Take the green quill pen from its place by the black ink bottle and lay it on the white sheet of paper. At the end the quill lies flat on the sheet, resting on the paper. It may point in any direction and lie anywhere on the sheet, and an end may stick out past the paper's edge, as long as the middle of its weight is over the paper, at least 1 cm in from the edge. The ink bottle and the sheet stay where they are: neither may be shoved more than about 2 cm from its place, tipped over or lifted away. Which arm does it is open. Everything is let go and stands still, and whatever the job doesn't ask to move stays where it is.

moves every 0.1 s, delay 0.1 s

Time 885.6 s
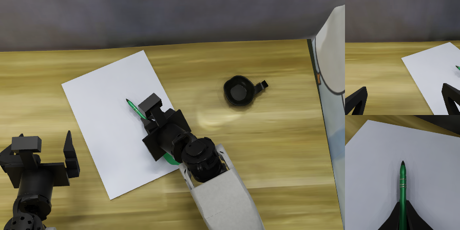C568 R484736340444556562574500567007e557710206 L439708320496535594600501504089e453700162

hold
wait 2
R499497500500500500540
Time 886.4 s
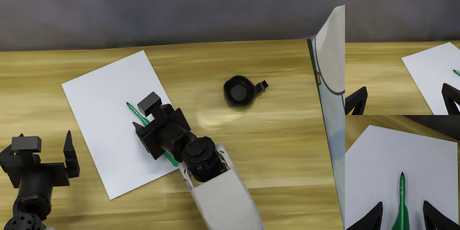C568 R483728341443551564574499567064e557710206 L439708320496535594600501504089e453700162

R499463501506500505526
R500481500502500502510
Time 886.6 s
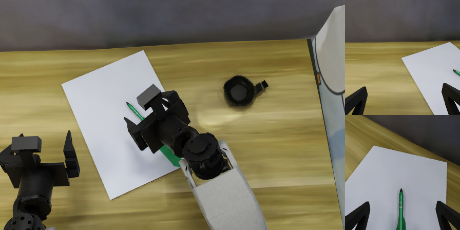C568 R483719341441546567574498567088e557709206 L439708320496535594600501504089e453700162

R500496499
R501501499
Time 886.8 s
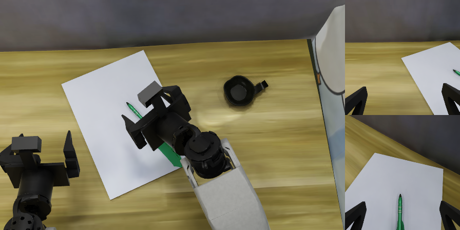C568 R483718341441545567574498567089e557709206 L439708320496535594600501504089e453700162

hold
hold
